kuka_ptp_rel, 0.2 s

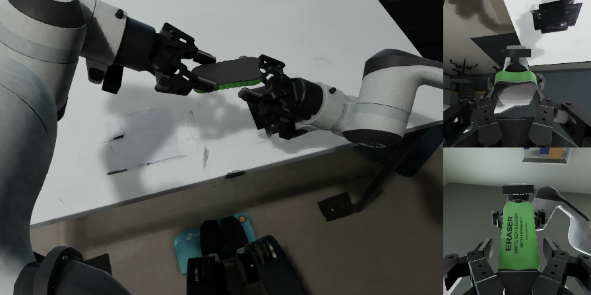R joints -63 77 71 -112 64 119 -9, 627 -60 275, 19 85 49, -98 21 1, 67. L joints -6 28 5 -87 -61 94 -108, 640 7 293, -18 -84 -50, 98 -21 0, 48. Camera 209 86 769, 50 -12 -86, -24 -97 0

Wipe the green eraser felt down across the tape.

R: PTP_REL {A1 0.14, A2 0.05, A3 0.04, A4 0.09, A5 0.26, A6 0.22, A7 -0.13}
R: GRIP(25.8)
L: PTP_REL {A1 -0.02, A2 -0.19, A3 -0.01, A4 -0.27, A5 -0.01, A6 0.14, A7 0.09}
L: GRIP(9.0)
